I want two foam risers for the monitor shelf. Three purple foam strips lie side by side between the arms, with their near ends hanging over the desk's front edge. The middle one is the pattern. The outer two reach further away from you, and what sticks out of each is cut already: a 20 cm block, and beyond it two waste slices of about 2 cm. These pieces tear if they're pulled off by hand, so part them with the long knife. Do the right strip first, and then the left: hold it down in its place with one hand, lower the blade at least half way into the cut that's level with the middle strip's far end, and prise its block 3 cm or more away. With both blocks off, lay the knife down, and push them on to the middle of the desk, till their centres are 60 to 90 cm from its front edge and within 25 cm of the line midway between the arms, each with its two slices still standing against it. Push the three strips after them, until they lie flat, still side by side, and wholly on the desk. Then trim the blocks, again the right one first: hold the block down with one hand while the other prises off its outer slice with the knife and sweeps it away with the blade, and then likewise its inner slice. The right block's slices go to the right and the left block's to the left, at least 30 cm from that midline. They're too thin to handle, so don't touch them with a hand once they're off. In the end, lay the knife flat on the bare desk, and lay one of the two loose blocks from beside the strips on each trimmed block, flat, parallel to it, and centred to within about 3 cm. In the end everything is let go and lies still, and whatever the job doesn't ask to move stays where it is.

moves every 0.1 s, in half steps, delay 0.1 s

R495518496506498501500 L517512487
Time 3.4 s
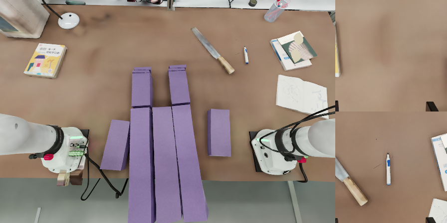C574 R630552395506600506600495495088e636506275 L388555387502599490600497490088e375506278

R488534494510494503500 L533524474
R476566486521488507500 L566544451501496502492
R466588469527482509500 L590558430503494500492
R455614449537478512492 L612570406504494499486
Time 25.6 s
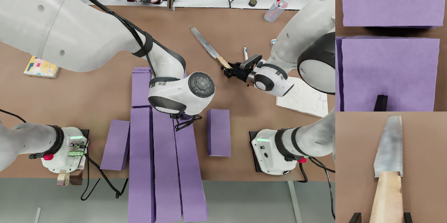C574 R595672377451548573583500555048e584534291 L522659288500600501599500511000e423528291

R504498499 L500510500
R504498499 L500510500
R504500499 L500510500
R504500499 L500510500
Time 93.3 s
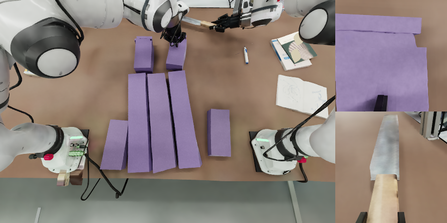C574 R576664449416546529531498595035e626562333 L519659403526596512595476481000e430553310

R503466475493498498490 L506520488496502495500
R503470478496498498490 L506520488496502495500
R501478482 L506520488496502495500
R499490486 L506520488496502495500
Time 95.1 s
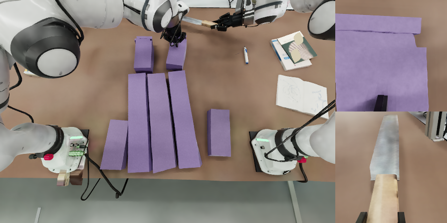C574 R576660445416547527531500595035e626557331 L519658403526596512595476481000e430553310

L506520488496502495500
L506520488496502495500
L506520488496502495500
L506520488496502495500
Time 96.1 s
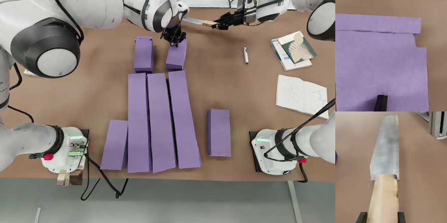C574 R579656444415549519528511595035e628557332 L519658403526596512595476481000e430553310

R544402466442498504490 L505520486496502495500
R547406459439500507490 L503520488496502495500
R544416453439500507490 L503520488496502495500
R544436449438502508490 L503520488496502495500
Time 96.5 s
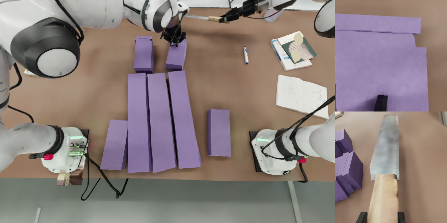C574 R585645439413550504525536590035e631555331 L519658403526596512595476481000e430553310

R540450447438502508490 L503520488496502495500
R537464443438504508490 L503520488496502495500
R536474445438504508490 L503520488496502495500
R536482445438506508490 L503520488496502495500
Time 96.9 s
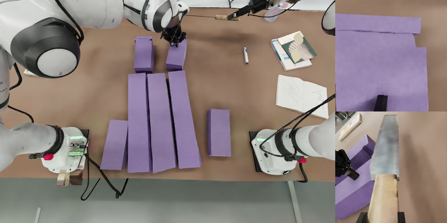C574 R592636429411544488523567571035e637555332 L519658403526596512595476481000e430553310

R534486446439506509490 L503520488496502495500
R534488446439506509490 L503520488496502495500
R534486446439506509490 L503520488496502495500
R534484446439506509490 L503520488496502495500
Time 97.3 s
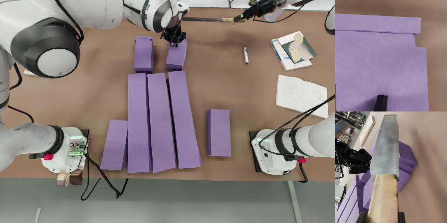C574 R598634420408534478521587545035e642557332 L519658403526596512595476481000e430553310

R533480444439506509490 L503520488496502495500
R531480446439508509490 L503520488496502495500
R530478444439508509490 L503520488496502495500
R522488450449508509490 L503520488496502495500
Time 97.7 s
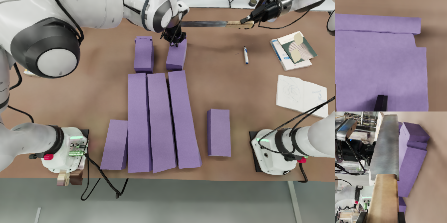C574 R604632411407523471519597516035e646559333 L519658403526596512595476481000e430553310

R515496458458508507490 L503520488496502495500
R502514473472508506490 L503520488496502495500
R493526485484506505490 L503520488496502495500
R487520493492504506490 L503520488496502495500
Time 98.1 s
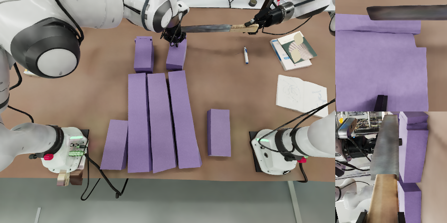C574 R608634406406517470518598499035e649560333 L519658403526596512595476481000e430553310

R485510497495504506490 L503520488496502495500
R486498501496504505490 L503520488496502495500
R487490503499504506490 L503520488496502495500
R488486504499504506490 L503520488496502495500
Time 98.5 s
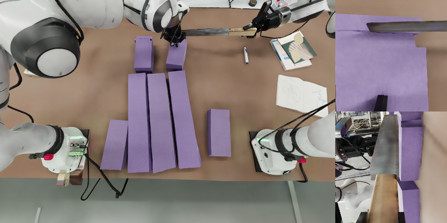C574 R608637405406516470517598497035e649562333 L519658403526596512595476481000e430553310

R488486504499504506490 L503520488496502495500
R489488506499504506490 L503520488496502495500
R494488505 L503520488496502495500
R496490505 L503520488496502495500
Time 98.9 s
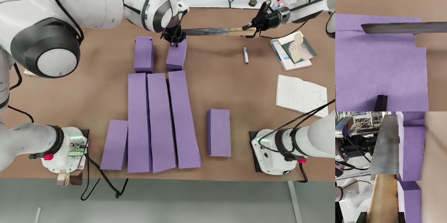C574 R606636405406514469516599497035e649562333 L519658403526596512595476481000e430553310

R498492504 L503520488496502495500
R498496501 L503520488496502495500
L503520488496502495500
L503520488496502495500
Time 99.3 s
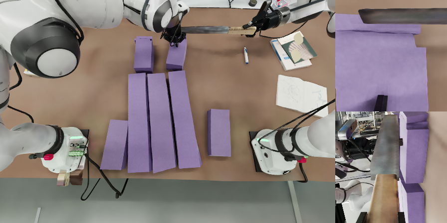C574 R606636406405513471514599497035e649562333 L519658403526596512595476481000e430553310

L503520488496502495500
L503520488496502495500
L503520488496502495500
L503520488496502495500
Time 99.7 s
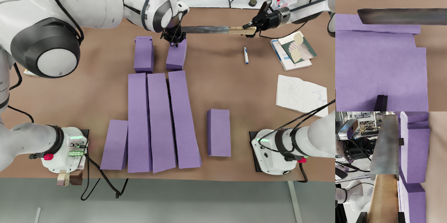C574 R606635406405512471514599496035e649561333 L519658403526596512595476481000e430553310

L503520488496502495500
L503520488496502495500
L503520488496502495500
L503520488496502495500
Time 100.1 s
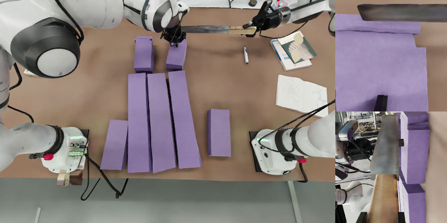C574 R606635406405513472515599496035e649560333 L519658403526596512595476481000e430553310

L503520488496502495500
L503520488496502495500
R496504495502500496490 L503520488496502495500
R493504488504502492490 L503520488496502495500
R494510489504502492490 L503520488496502495500
R497512487504502495490 L503520488496502495500
R503516488 L503520488496502495500
R507522489 L503520488496502495500
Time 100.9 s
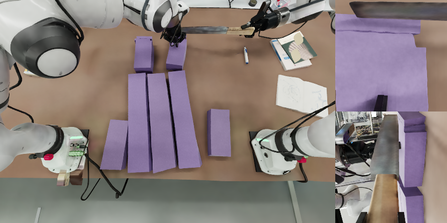C574 R604636406405515474517598496035e648558332 L519658403526596512595476481000e430553310

R508520491 L503520488496502495500
R508516494506496498490 L503520488496502495500
R509514498506498498490 L503520488496502495500
R508514501 L503520488496502495500
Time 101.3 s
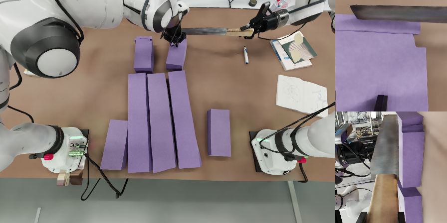C574 R604637405405515474517599496035e648558332 L519658403526596512595476481000e430553310

R511514504503500498490 L503520488496502495500
R511514507 L503520488496502495500
R509516508503502498490 L503520488496502495500
R510516510503504498490 L503520488496502495500
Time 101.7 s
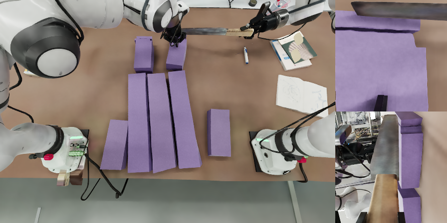C574 R604638406405516475517598496035e648558332 L519658403526596512595476481000e430553310

R510512513503506500490 L503520488496502495500
R510508513503508500490 L503520488496502495500
R510496510502508499490 L503520488496502495500
R510482510502510499490 L503520488496502495500
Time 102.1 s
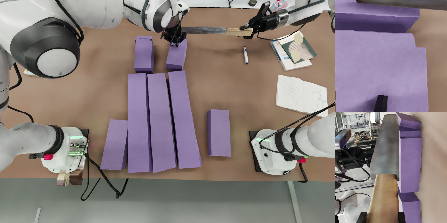C574 R604639407404516478517598496035e648557332 L519658403526596512595476481000e430553310

R511480507502508499490 L503520488496502495500
R510482503 L503520488496502495500
R508488501 L503520488496502495500
R507494499 L503520488496502495500
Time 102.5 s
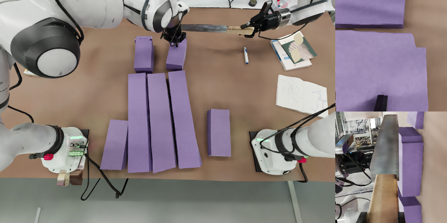C574 R605637408403516481518598496035e648556331 L519658403526596512595476481000e430553310

R506498501 L503520488496502495500
R506498501 L503520488496502495500
R506498501 L503520488496502495500
L503520488496502495500
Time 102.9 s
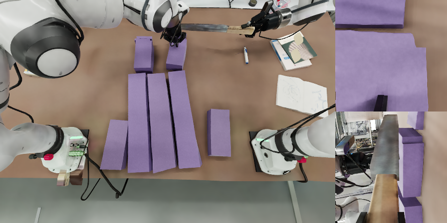C574 R606636408403516482517598496035e648555331 L519658403526596512595476481000e430553310

L503520488496502495500
L503520488496502495500
L503520488496502495500
L503520488496502495500
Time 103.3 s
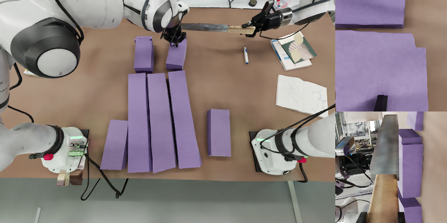C574 R606636408403517482518598496035e647555331 L519658403526596512595476481000e430553310

L503520488496502495500
L503520488496502495500
L503520488496502495500
R502490496501496502490 L503520488496502495500
R501482494501492502490 L503520488496502495500
R501482489501488502490 L503520488496502495500
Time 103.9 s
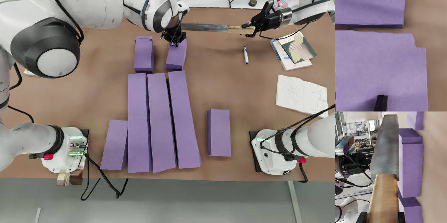C574 R605636408403517481518598496035e647554331 L519658403526596512595476481000e430553310

R501488484500486500490 L503520488496502495500
R501498482502484499490 L503520488496502495500
R501508479500484497490 L503520488496502495500
R504512482502484496490 L503520488496502495500
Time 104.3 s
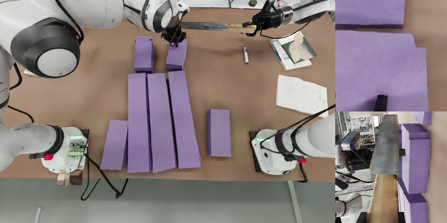C574 R604633406403514479515599496035e647554331 L519658403526596512595476481000e430553310

R506514485501486494490 L503520488496502495500
R509514488502488493490 L503520488496502495500
R510514490502488493490 L503520488496502495500
R511514491502488493490 L503520488496502495500
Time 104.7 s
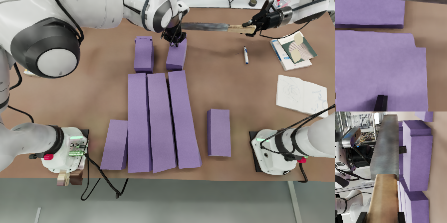C574 R604633406404514478515599496035e647554331 L519658403526596512595476481000e430553310

R510514490502488493490 L503520488496502495500
R508512494502490496490 L503520488496502495500
R504510499502494499490 L503520488496502495500
R502510503 L503520488496502495500
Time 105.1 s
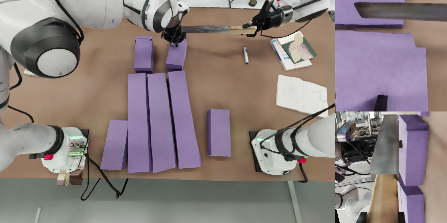C574 R605633404405517474518598498035e647554331 L519658403526596512595476481000e430553310

R502510503 L503520488496502495500
R501508502 L503520488496502495500
R503504500 L503520488496502495500
L503520488496502495500
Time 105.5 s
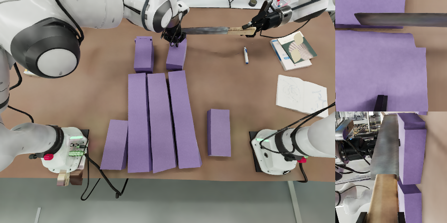C574 R605635404405517473518598498035e647556331 L519658403526596512595476481000e430553310

R504494502 L503520488496502495500
R502492503 L503520488496502495500
R501494502 L503520488496502495500
R498496501 L503520488496502495500
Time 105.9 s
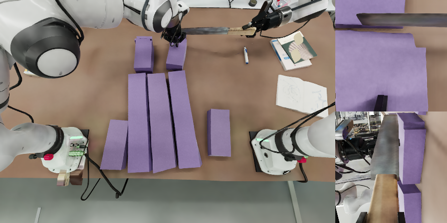C574 R606635405405517473518598498035e647556332 L519658403526596512595476481000e430553310

R497496500 L503520488496502495500
R497496500 L503520488496502495500
R497496500 L503520488496502495500
R486506505 L503520488496502495500
R479516512 L503520488496502495500
R466528519499500498490 L503520488496502495500
R460542526 L503520488496502495500
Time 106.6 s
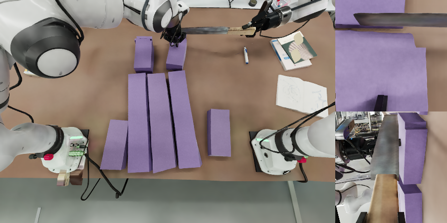C574 R604635405405516472517598498035e647557332 L519658403526596512595476481000e430553310

R453544521 L503520488496502495500
R450542514 L503520488496502495500
R451534505 L503520488496502495500
R453526501499504496490 L503520488496502495500
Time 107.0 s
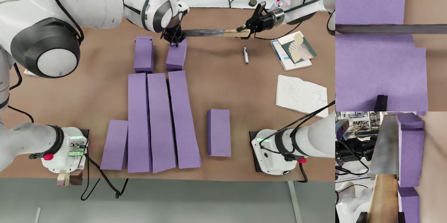C574 R598640405406516471518598498035e645559333 L519658403526596512595476481000e430553310

R464518503498506497490 L503520488496502495500
R474512502499506498490 L503520488496502495500
R483508501497508500490 L503520488496502495500
R487506503497508500490 L503520488496502495500
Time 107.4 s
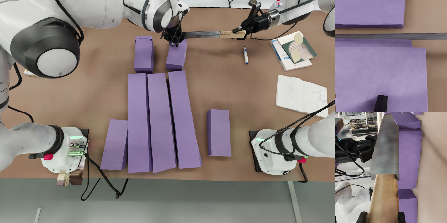C574 R596641405406518470519598499035e644560333 L519658403526596512595476481000e430553310

R487506503497508500490 L503520488496502495500
R487506503497508500490 L503520488496502495500
R488504501497506500490 L503520488496502495500
R491500502 L503520488496502495500
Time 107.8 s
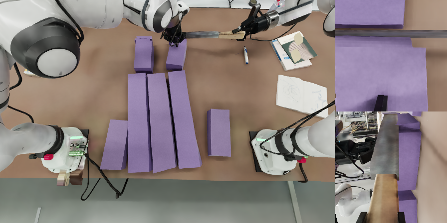C574 R594642405406517472518598497035e643560333 L519658403526596512595476481000e430553310

R497496502 L503520488496502495500
R500494503 L503520488496502495500
R504492502 L503520488496502495500
R504494502 L503520488496502495500
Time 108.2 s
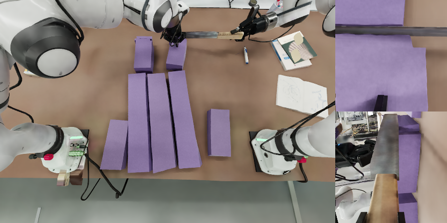C574 R594642405405517473518598497035e643559333 L519658403526596512595476481000e430553310

R503496500 L503520488496502495500
L503520488496502495500
L503520488496502495500
R499504498 L503520488496502495500
